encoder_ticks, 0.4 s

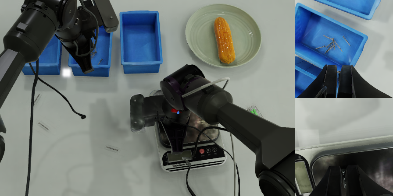R joints 31 109 -73 1 57 -56, 297 -96 48, 1 0 -100, 100 1 1, 4. L joints -25 121 -111 -1 67 48, 456 90 139, 29 -13 -95, -91 -34 -23, 2. Camera -1 -2 856, 42 -5 -91, -3 -100 4
2396,3287,1222,2054,2694,1408,4,1759,3420,784,2039,2809,2590,2

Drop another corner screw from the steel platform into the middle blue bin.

2396,3285,1209,2052,2716,1409,0,1772,3543,691,2035,2709,2509,0
